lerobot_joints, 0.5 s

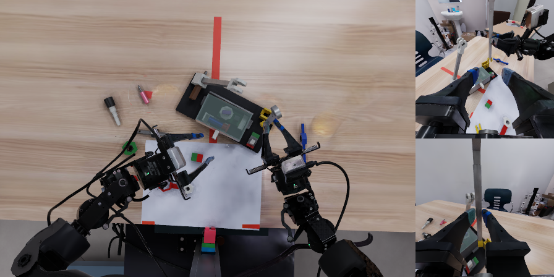R joints 4 38 -47 76 39 -8 45, 333 -111 195, 91 39 14, 39 -92 -1, 12. L joints -12 -49 48 98 -34 -23 -8, 274 26 201, 45 -86 -24, -89 -46 -1, 45. Camera 222 20 1209, 7 0 -100, 4 -100 0
{"right_j1.pos": 3.8, "right_j2.pos": 37.5, "right_j3.pos": -47.3, "right_j4.pos": 76.3, "right_j5.pos": 39.2, "right_j6.pos": -8.3, "right_j7.pos": 45.3, "right_grip.pos": 13, "left_j1.pos": -12.1, "left_j2.pos": -49.4, "left_j3.pos": 47.6, "left_j4.pos": 97.8, "left_j5.pos": -33.5, "left_j6.pos": -22.7, "left_j7.pos": -8.1, "left_grip.pos": 48}

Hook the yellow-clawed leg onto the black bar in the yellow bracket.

{"right_j1.pos": 4.4, "right_j2.pos": 41.0, "right_j3.pos": -49.3, "right_j4.pos": 75.5, "right_j5.pos": 36.7, "right_j6.pos": -0.3, "right_j7.pos": 48.7, "right_grip.pos": 0, "left_j1.pos": -25.3, "left_j2.pos": -44.2, "left_j3.pos": 47.4, "left_j4.pos": 105.1, "left_j5.pos": -45.6, "left_j6.pos": -23.9, "left_j7.pos": 15.8, "left_grip.pos": 48}
